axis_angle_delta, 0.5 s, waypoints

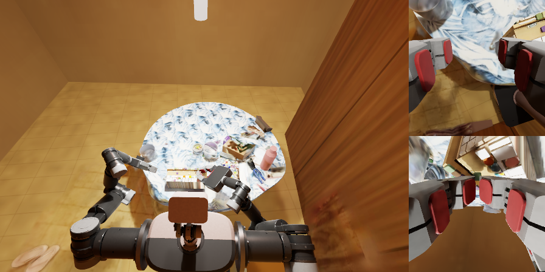R 471 -5 144, 55 54 -64, -77 63 -12, 13. L 466 323 186, 35 -12 -93, -35 -94 -1, 79. Camera -126 -46 1246, 63 1 -77, 2 -100 0

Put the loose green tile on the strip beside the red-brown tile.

right position: 0.0 0.0 -0.5; rotation: -0.91 -0.25 0.34 0.6; gripper: 1.3
left position: 0.0 0.0 0.0; gripper: 7.9
